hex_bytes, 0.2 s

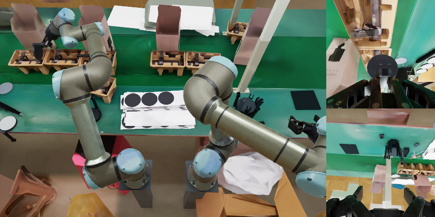R 538 785 446, 5 54 84, -100 5 3, 88. L -732 958 1057, -74 67 3, -4 0 -100, 18. Camera 1197, -1 85 53, 100 1 0

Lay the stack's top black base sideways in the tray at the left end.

8008008008008008000007A372F8B87F87FE7D7FFF
